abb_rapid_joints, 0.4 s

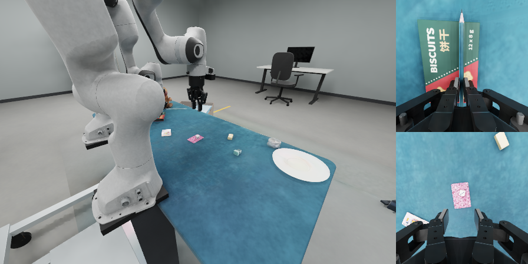R joints 27 -15 -3 -153 -1 138 -21, 370 -84 192, 0 0 -100, 2 -100 0, 40. L joints 15 2 -5 -168 -2 169 -91, 324 307 47, -1 -1 -100, 85 -53 0, 6. Camera -63 -669 450, 53 70 -49, 80 -60 0
T_ROB_R: MoveAbsJ [26.9,-14.8,-2.9,-152.7,-1.4,138.0,-21.0], vmax, fine, tool0;
T_ROB_R: g_MoveTo 39.8;
T_ROB_L: MoveAbsJ [14.6,1.7,-5.4,-167.7,-2.3,169.0,-90.8], vmax, fine, tool0;
T_ROB_L: g_MoveTo 6.4;

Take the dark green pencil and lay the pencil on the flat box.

T_ROB_R: g_MoveTo 39.7;
T_ROB_L: MoveAbsJ [15.1,3.6,-5.2,-167.2,0.7,170.8,-93.3], vmax, fine, tool0;
T_ROB_L: g_MoveTo 0.0;
